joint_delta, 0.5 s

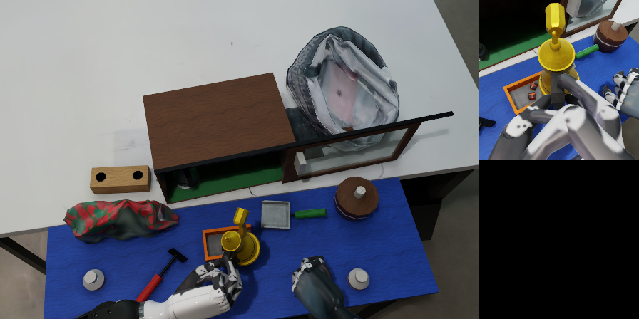R joints -18 -37 56 -40 -110 -3 51, 342 -141 41, 34 -10 -93, 43 90 6, 30, tips -74 88 152, -81 138 161, -83 101 130, -110 121 131, -97 103 84. L joints -36 49 -59 -28 118 2 19, 345 34 169, 65 -49 -58, -51 -85 15, 12, tips 65 102 153, 68 139 158, 74 111 130, 101 133 132, 88 112 84. Camera 140 38 957, 46 -5 -89, -11 -99 0

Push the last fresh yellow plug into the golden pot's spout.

R526502515559475522427503t500500500i500500500 L500500500500500500500488i500499500m500500500
